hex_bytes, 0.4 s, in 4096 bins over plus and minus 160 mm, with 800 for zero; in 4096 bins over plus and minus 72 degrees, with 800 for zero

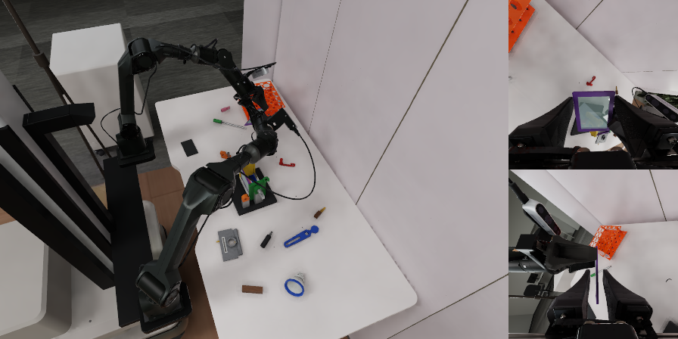R 24 745 840, -8 37 93, 60 76 -25, 21. L 19 753 896, 59 76 -26, 56 -63 -54, 68. Camera 959, 0 78 63, 100 0 0

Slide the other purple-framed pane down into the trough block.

80580286C800800800CC1800800800800800800B89
